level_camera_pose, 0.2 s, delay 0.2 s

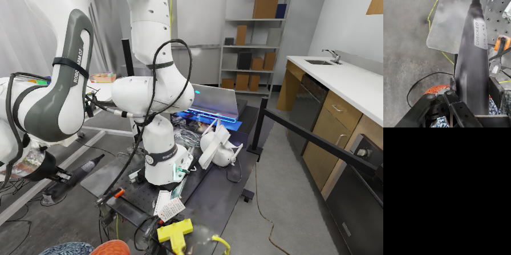R -384 420 393, -2 88 47, 96 15 -24, 47. Camera 588, 0 51 86, 100 0 0
R404605348498588547596515476047

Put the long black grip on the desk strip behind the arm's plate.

R405618376501590544596510475006
